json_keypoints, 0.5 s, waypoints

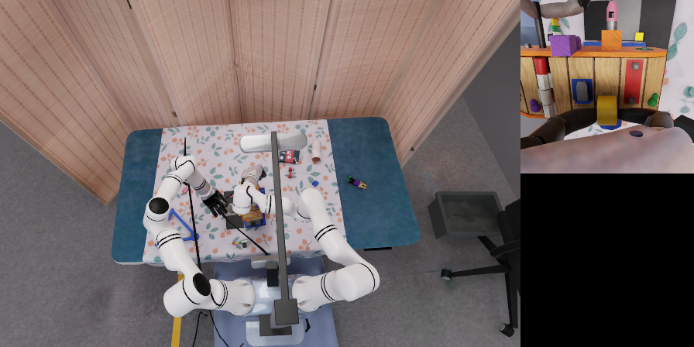R 427 42 207, -22 -1 -98, 97 7 -22, 18, tips -7 99 116, -21 115 147, -26 82 95, -39 82 75, -56 86 66. L 335 136 181, -43 -89 -12, 26 1 -97, 7, tips 12 97 107, 37 114 136, 39 81 90, 54 82 79, 65 87 60. Camera -110 31 1359, 46 -1 -89, -7 -100 -2
{"right": {"points": [453.0, 43.6, 324.6, 408.4, 40.9, 211.6, 445.9, 43.6, 203.3], "thumb": [-7.0, 98.8, 116.5], "index": [-21.3, 114.9, 146.5], "middle": [-26.5, 81.8, 94.8], "ring": [-39.4, 82.2, 75.4], "little": [-56.5, 86.4, 66.4]}, "left": {"points": [386.8, 243.4, 196.0, 338.3, 136.4, 168.3, 331.4, 136.2, 194.0], "thumb": [12.3, 96.8, 107.4], "index": [37.4, 113.5, 136.1], "middle": [38.9, 81.3, 89.9], "ring": [54.2, 82.1, 78.7], "little": [65.0, 87.1, 60.2]}}

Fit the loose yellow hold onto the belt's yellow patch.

{"right": {"points": [452.1, 42.8, 319.0, 416.3, 40.8, 204.1, 435.8, 42.1, 199.7], "thumb": [-7.1, 98.7, 116.9], "index": [-21.3, 114.7, 146.5]}, "left": {"points": [386.6, 243.2, 195.3, 337.1, 136.1, 170.8, 331.9, 136.0, 190.1], "thumb": [12.5, 96.7, 107.8], "ring": [54.2, 82.1, 78.6]}}
